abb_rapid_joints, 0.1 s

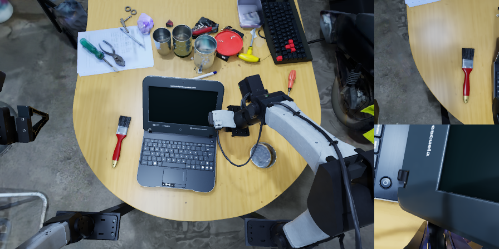R joints 17 114 75 -46 -25 -80, 339 -134 40, -4 42 -90, 99 14 2, 17. L joints 12 77 99 -84 6 12, 273 350 322, 48 -1 -88, -3 -100 -1, 98. Camera 156 -11 723, 27 1 -96, 4 -100 0
T_ROB_R: MoveAbsJ [16.8,114.0,75.2,-46.1,-24.7,-80.2], vmax, fine, tool0;
T_ROB_R: g_MoveTo 16.6;
T_ROB_L: MoveAbsJ [11.7,76.6,98.8,-84.3,5.9,12.1], vmax, fine, tool0;
T_ROB_L: g_MoveTo 98.2;

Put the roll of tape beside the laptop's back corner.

T_ROB_R: MoveAbsJ [16.8,114.1,73.5,-44.1,-24.2,-78.9], vmax, fine, tool0;
T_ROB_R: g_MoveTo 9.9;
